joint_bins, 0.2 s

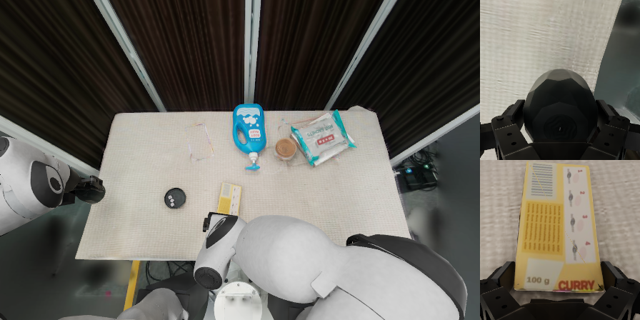R joints 31 21 18 -144 -103 149 102, 319 73 14, 54 -2 -84, -4 -100 0, 85. L joints 0 -3 40 -147 4 145 155, 345 531 143, 0 0 -100, -28 96 0, 69. Camera 205 12 908, 37 4 -93, 10 -99 0

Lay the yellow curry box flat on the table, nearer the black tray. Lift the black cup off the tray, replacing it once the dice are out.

126 114 129 127 157 138 94 255 128 128 128 128 128 128 128 89
